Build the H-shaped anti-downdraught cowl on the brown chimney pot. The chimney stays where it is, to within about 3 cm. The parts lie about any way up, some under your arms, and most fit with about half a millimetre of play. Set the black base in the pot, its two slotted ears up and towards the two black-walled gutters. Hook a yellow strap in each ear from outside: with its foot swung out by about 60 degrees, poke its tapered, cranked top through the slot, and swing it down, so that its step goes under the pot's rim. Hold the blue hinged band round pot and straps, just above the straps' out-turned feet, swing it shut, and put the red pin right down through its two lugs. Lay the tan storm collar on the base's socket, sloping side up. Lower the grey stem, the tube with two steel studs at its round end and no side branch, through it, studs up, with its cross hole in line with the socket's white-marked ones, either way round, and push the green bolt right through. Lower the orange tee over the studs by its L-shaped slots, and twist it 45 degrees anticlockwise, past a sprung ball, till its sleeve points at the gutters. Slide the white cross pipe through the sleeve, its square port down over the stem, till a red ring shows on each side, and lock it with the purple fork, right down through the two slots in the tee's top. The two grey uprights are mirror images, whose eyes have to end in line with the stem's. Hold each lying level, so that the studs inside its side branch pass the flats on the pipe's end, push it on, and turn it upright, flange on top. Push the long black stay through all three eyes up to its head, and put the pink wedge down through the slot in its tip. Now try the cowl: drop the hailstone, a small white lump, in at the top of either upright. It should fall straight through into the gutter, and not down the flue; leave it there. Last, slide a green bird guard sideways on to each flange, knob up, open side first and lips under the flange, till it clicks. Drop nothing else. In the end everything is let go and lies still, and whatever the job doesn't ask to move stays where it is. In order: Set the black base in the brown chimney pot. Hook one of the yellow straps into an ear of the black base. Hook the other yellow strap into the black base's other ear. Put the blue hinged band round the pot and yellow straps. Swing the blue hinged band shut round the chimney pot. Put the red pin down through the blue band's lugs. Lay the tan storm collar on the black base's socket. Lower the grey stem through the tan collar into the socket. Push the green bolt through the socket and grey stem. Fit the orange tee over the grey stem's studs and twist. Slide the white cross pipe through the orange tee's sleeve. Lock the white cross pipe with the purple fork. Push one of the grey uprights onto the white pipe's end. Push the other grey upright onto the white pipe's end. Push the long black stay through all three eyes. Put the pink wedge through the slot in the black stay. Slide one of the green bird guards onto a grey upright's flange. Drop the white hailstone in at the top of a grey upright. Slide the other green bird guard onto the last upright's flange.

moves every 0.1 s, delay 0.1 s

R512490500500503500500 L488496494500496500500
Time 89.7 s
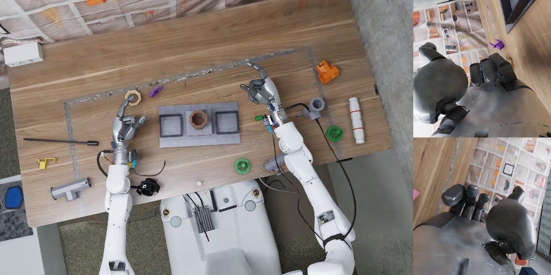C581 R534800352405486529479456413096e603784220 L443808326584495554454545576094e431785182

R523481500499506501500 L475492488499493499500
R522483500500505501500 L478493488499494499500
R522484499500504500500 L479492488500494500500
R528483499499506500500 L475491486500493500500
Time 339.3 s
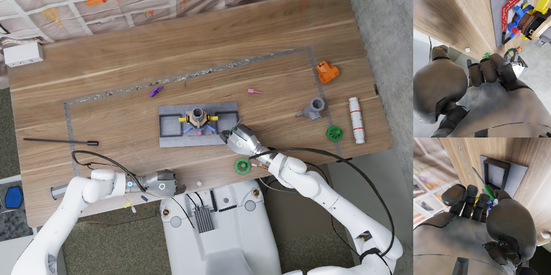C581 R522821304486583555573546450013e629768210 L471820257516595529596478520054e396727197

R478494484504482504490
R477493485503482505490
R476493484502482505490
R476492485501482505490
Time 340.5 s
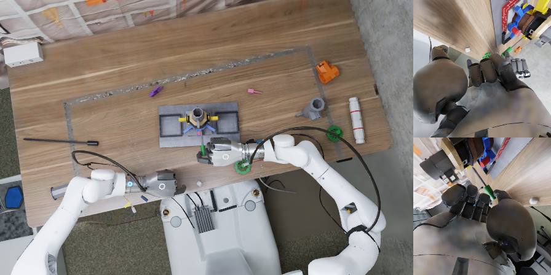C581 R498813286439573531577563502013e618769230 L471820257516595529596478520054e396727197

R493498501499497501490
R496499506
R497500508
R497500507
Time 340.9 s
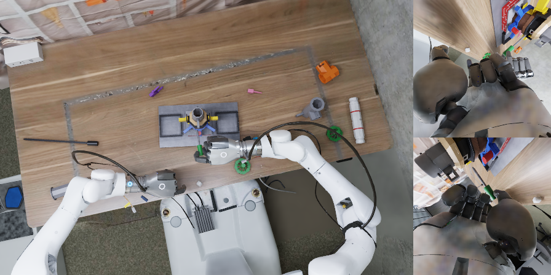C581 R496813287437573527576565505013e615769233 L471820257516595529596478520054e396727197

R497500508
R498500506500499500490
R498500503
hold
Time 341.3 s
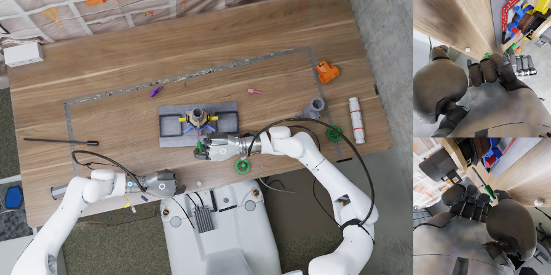C581 R495813290437573527576564505013e613769235 L471820257516595529596478520054e396727197

hold
hold
hold
hold
hold
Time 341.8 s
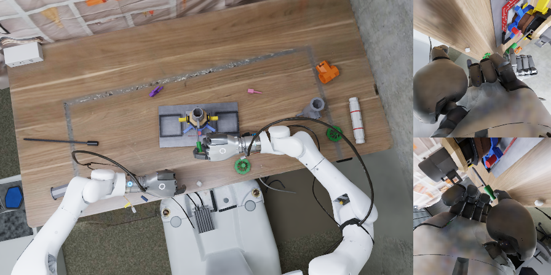C581 R495813290437573527576564505013e613769235 L471820257516595529596478520054e396727197

hold
R500500501501504499490
R499500502503507497490
R500500501503508496490
R500499500503507497490
R501499500502504498490
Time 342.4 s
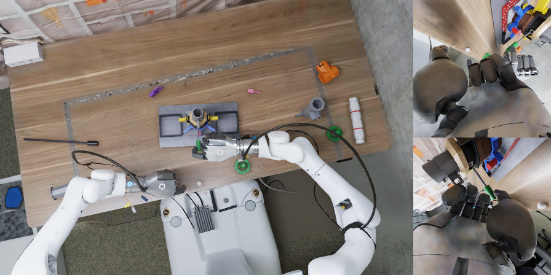C581 R494813291443574535579561500013e615770232 L471820257516595529596478520054e396727197

hold
hold
hold
hold
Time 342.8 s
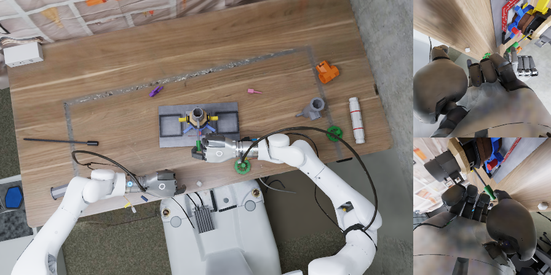C581 R494813291444574537580560499013e616770230 L471820257516595529596478520054e396727197

R502500500499501500490
hold
hold
hold
hold
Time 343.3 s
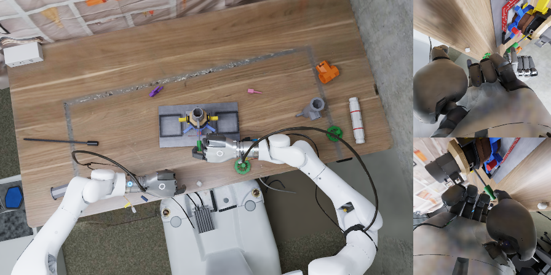C581 R495813291445575537580560498013e617770230 L471820257516595529596478520054e396727197

R500500501
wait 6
R499500502
R499500504
R499500505
R499500505501500500490
R499500505
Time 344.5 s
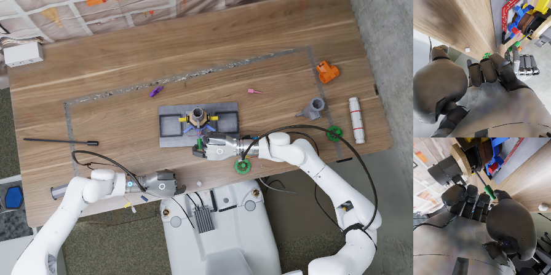C581 R495813293445575537580560498013e616770231 L471820257516595529596478520054e396727197

R499500505
R499500504
R500500502
hold
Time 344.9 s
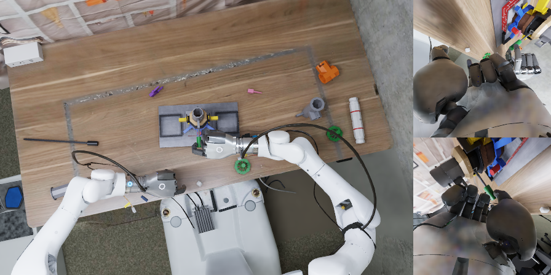C581 R494813294445574537580560498013e615770232 L471820257516595529596478520054e396727197

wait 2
R500500503
R499500506
R499500506
R499500506
